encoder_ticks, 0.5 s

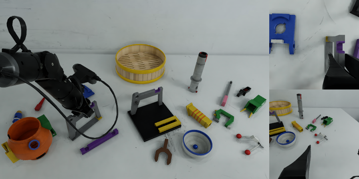R joints -7 1 0 -3 23 0, 172 -321 139, 93 -11 -35, -9 -99 5, 100. L joints -13 107 -73 -15 42 36, 402 163 74, 26 -23 -94, -65 -76 1, 27. Camera 14 19 515, 74 -1 -67, 0 -100 1
1974,2058,2049,2013,2315,2047,100,1901,3268,1216,1878,2526,2463,27

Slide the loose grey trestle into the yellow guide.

1974,2058,2049,2013,2315,2047,100,1901,3268,1227,1878,2513,2463,26
